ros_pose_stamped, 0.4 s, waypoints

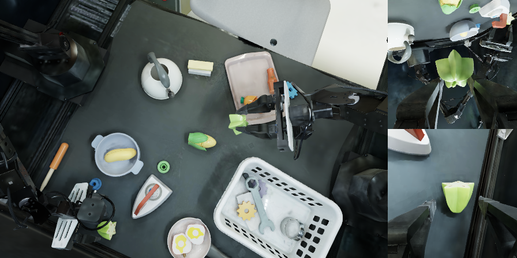R 365 -174 42, 20 57 -80, 88 25 40, 54. L -9 51 181, 39 -78 -49, 92 36 17, 30. Camera 151 0 756, -17 -7 -98, -40 92 1
right_pose: {position: {x: 0.3647, y: -0.1738, z: 0.0415}, orientation: {x: -0.530, y: -0.785, z: -0.308, w: 0.083}}
right_gripper: {position: 0.0541}
left_pose: {position: {x: -0.0089, y: 0.0509, z: 0.1811}, orientation: {x: 0.522, y: 0.687, z: -0.222, w: 0.454}}
left_gripper: {position: 0.0297}

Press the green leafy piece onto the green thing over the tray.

right_pose: {position: {x: 0.3676, y: -0.1638, z: 0.0372}, orientation: {x: -0.528, y: -0.786, z: -0.313, w: 0.081}}
right_gripper: {position: 0.0000}
left_pose: {position: {x: -0.0040, y: 0.0373, z: 0.1734}, orientation: {x: 0.525, y: 0.681, z: -0.227, w: 0.457}}
left_gripper: {position: 0.0000}
